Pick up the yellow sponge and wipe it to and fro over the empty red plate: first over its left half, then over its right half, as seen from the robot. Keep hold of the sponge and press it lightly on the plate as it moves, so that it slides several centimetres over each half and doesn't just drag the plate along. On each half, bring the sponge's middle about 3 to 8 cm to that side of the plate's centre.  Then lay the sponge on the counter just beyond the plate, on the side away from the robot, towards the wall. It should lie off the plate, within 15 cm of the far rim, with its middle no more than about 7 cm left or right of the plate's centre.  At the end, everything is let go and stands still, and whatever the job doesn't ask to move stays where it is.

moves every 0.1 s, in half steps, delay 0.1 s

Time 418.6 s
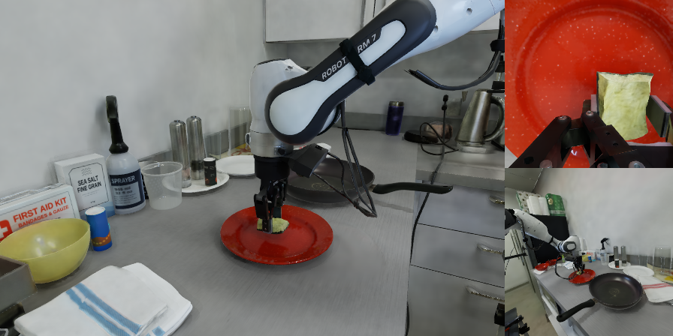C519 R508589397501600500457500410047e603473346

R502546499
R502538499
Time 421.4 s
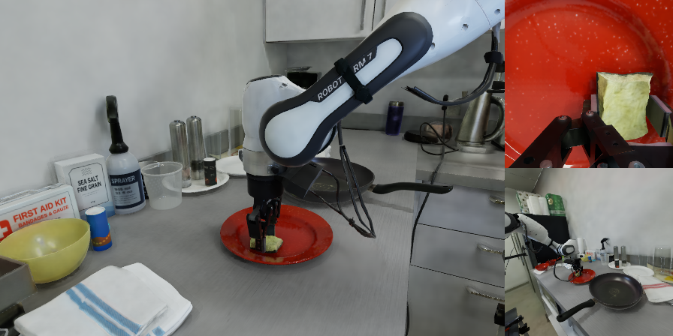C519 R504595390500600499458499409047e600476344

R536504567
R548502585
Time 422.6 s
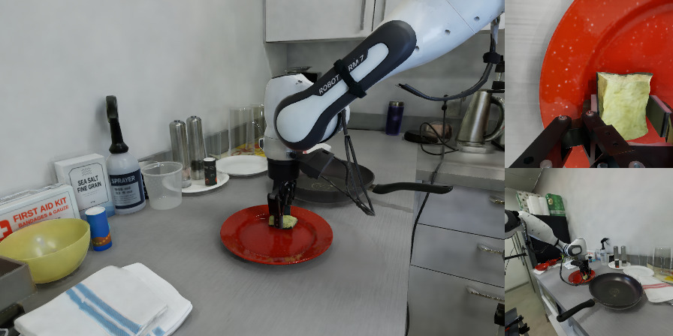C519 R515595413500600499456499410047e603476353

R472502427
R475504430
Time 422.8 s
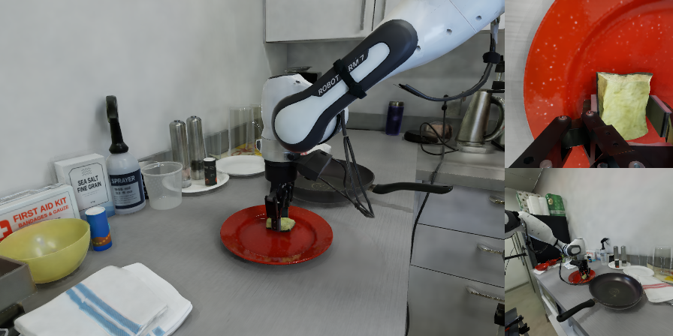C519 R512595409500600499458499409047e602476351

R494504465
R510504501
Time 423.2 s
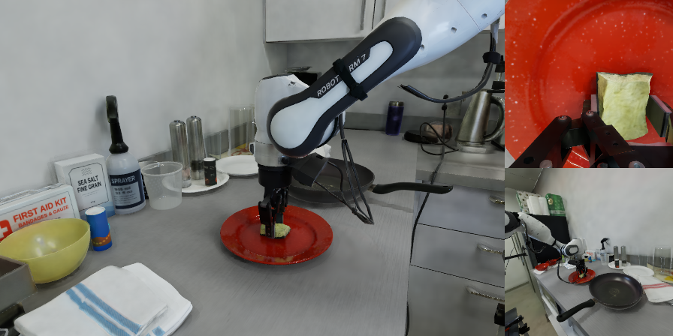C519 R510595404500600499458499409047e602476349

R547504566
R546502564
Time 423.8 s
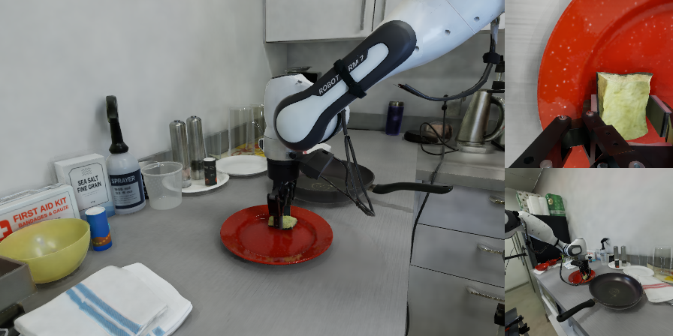C519 R514595412500600499457499410047e603476353

R479470446
R483438466
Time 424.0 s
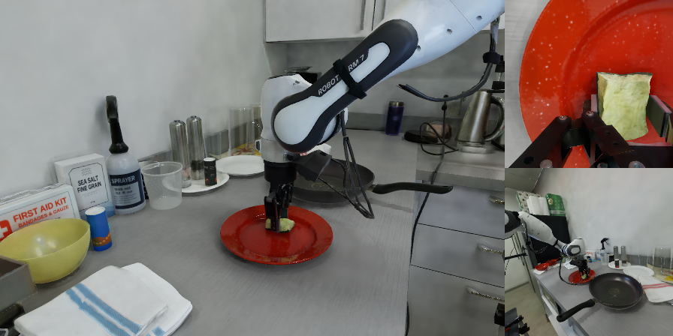C519 R512595408500600499458499409047e602476351

R465410498505504506490
R448390522507504511490
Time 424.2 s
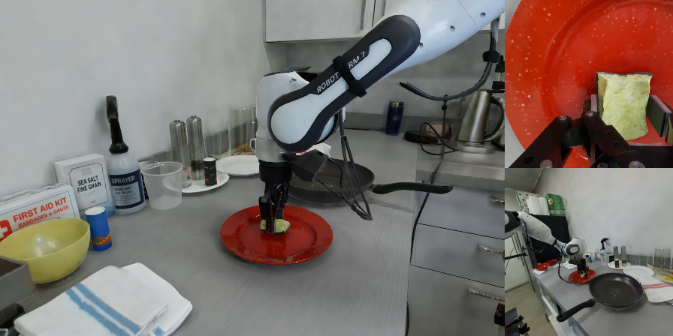C519 R509593406498600500458499409047e602475350

R435412535509504513490
R430444538509504511490
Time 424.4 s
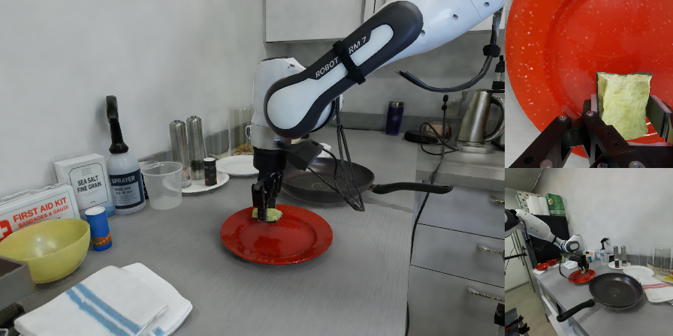C519 R503585408493600502458499409047e603475350

R427478541507504511490
R444500534507504506490
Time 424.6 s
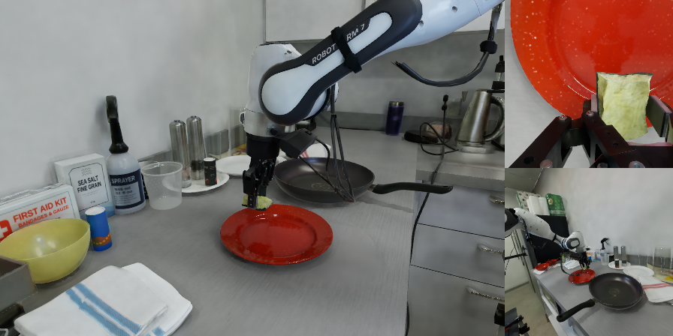C519 R498579410489599504458499409047e603475350

R435510535506504508490
R424512538507504511490
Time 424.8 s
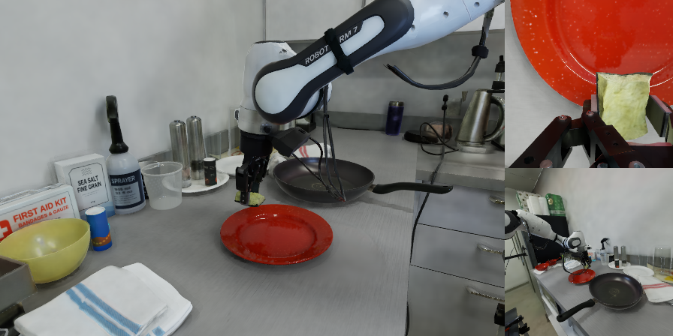C519 R494579413487599506458500409047e601478351

R408506542508504515490
R423504534507504512490
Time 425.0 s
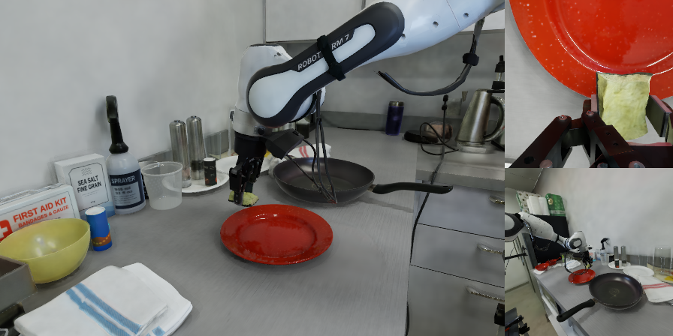C519 R489579415484598508458500409047e599481352

R421514535506504514490
R418522536506504516490
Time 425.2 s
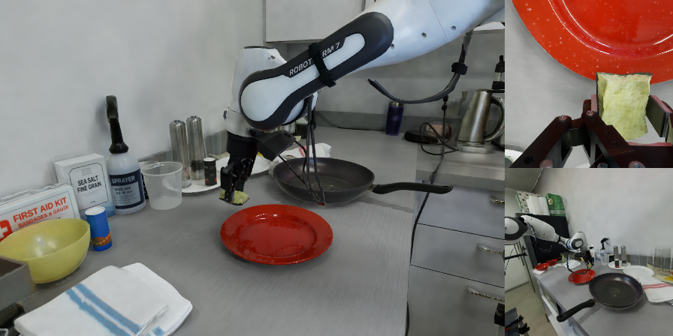C519 R484580418481598510458501409047e596486353

R409528540507504519490
R430524531506504514490
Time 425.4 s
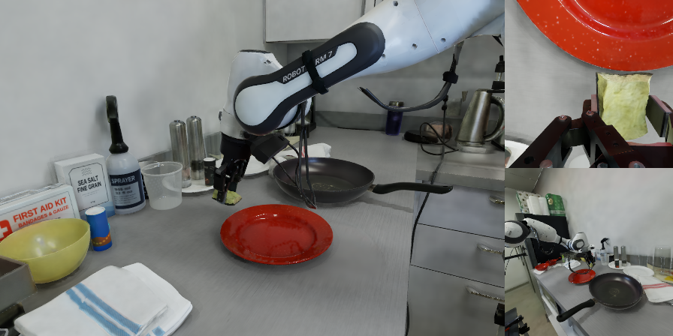C519 R480580419478597511458500409047e595489354

R443546525507504512490
R455564518505502510490
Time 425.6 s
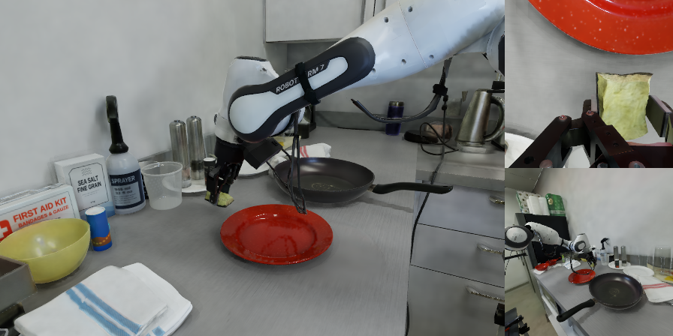C519 R474583422474596513458500409047e593496356

R468554509504502507490
R477548506503502505490
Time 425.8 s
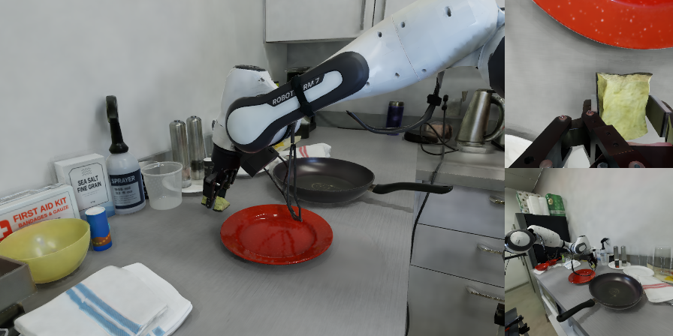C519 R472586423472595514458501409047e592499357

R485536502
R487520500
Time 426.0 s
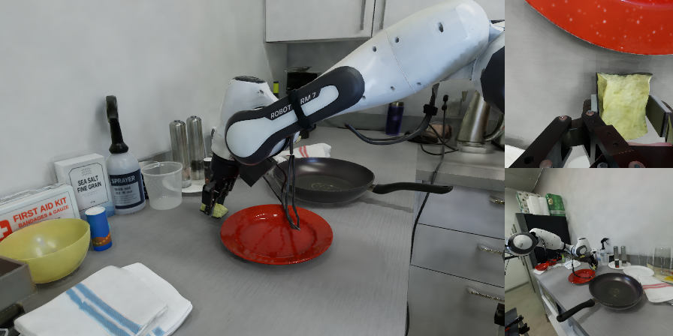C519 R471592424471594515458501409047e591503358

R490512499
R492504500499504502538
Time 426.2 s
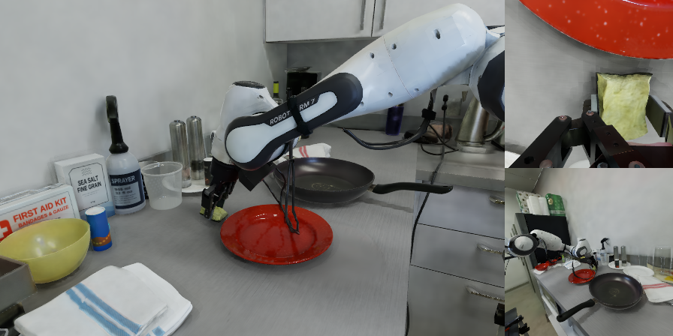C519 R470594424471594515458501409047e590505358

R492502498499504502538
R495502496499502502538
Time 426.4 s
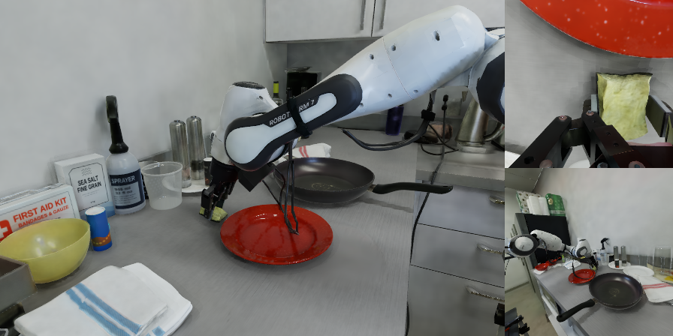C519 R470594425470594515457501409050e590505358

R495502496499502502531
R495500496499502502522
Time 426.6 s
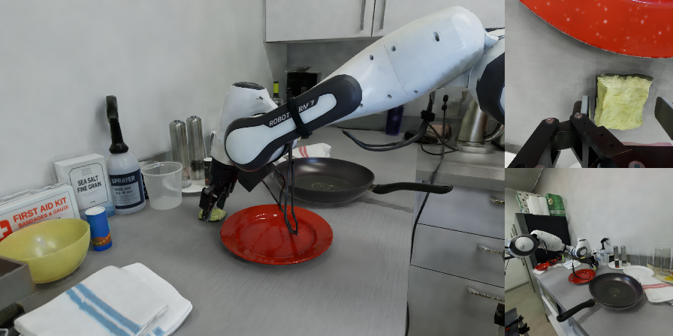C519 R470594425470594515457501410067e590506358

R497500497498502501513
R497500497
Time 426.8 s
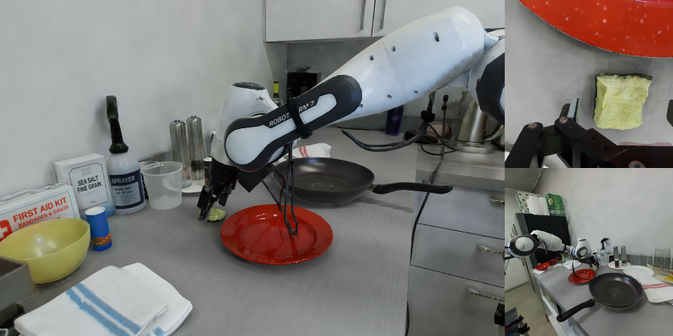C519 R470594424470594515457501410083e590506358

hold
hold
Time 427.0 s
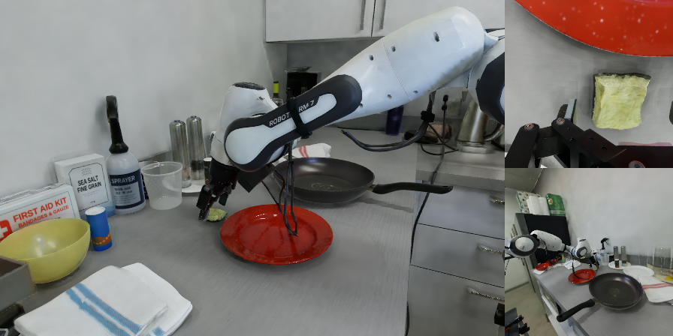C519 R469594424470594515457500410084e590506358

hold
hold
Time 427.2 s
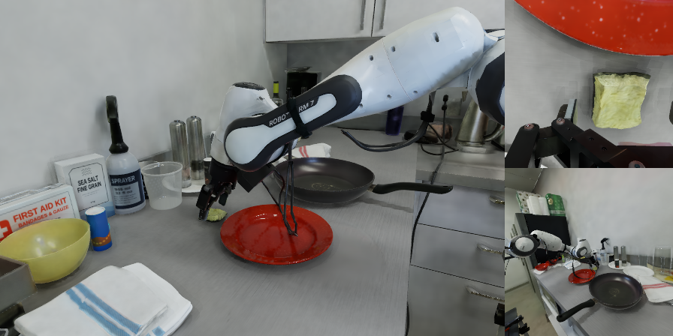C519 R469594424469594515457500410084e590506358

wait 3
R509476497
R517454492
R537414482
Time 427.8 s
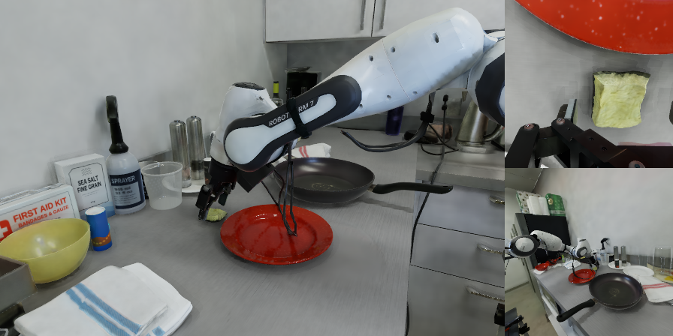C519 R469594424469594515456500410084e590506358

R557382471
R584366456
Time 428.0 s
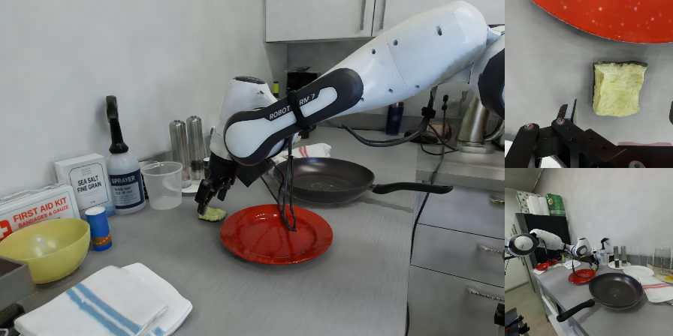C519 R469589425468593515456500410084e591502358

R604364443
R598406450500498492500
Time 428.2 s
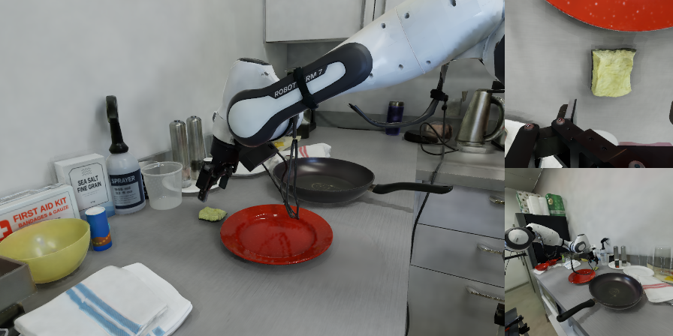C519 R471579423467593515455498410084e594494356

R584448462502498492500
R567486478504496493500
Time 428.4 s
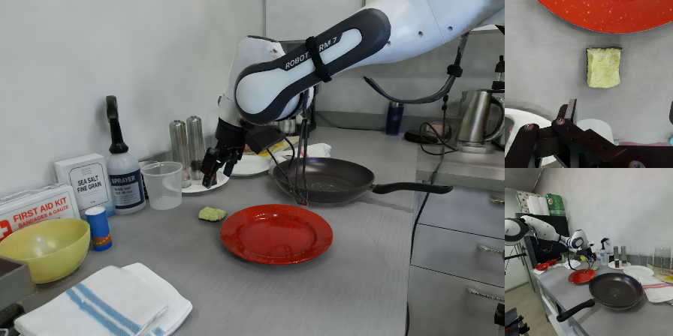C519 R475570420467593514455497411084e597485354

R551504490506496493500
R538508497506496493500
